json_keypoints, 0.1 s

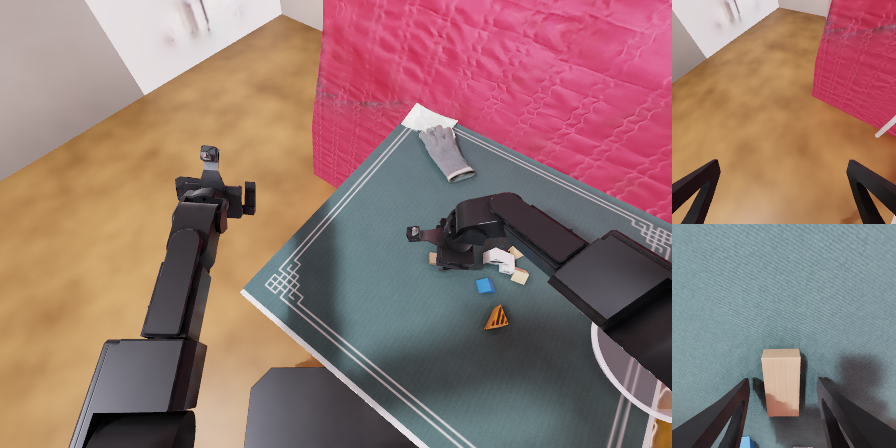R 498 -232 17, -1 1 -100, 99 -17 -1, 54. L 612 260 149, 84 8 -54, 1 -99 -14, 99. Base. Camera 218 26 667, 50 -1 -87, -1 -100 1
{"right": {"points": [499.3, -232.8, 136.9, 461.9, -225.5, 17.3, 534.4, -237.9, 16.5]}, "left": {"points": [512.2, 250.9, 213.8, 612.8, 201.5, 140.4, 612.2, 319.4, 156.9]}, "base": [0.0, 0.0, 0.000]}

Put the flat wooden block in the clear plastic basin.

{"right": {"points": [499.4, -232.4, 136.9, 463.2, -225.3, 17.3, 533.3, -237.3, 16.5]}, "left": {"points": [512.1, 250.7, 213.9, 612.9, 201.4, 140.6, 612.2, 319.3, 157.2]}}
